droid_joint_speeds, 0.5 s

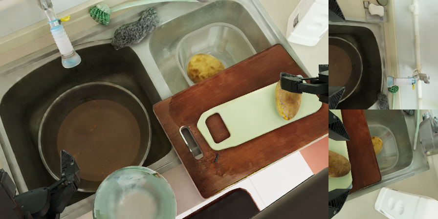R joints 30 -24 -40 -144 -109 75 -64, 296 -349 334, 57 -4 -82, -22 -97 -10, 86. L joints 23 17 16 -160 46 78 19, 371 217 379, 80 -14 -58, -16 -99 2, 108. Camera 163 53 1015, 27 -14 -95, -45 -89 0

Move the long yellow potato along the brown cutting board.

[0.07, -0.20, 0.25, 0.00, -0.20, -0.45, -0.36, 0.21, 0.00, 0.00, 0.00, 0.00, 0.00, 0.00, 0.00, 0.00]
